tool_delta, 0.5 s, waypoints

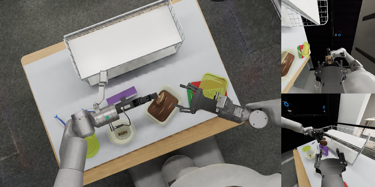R 141 1135 80, -94 12 31, 31 0 95, 62. L 47 1129 80, 93 1 37, 1 -100 0, 11. Camera 1378, 0 100 8, 100 0 0

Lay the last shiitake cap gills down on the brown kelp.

R506480515500510501501 L500500501500500500489
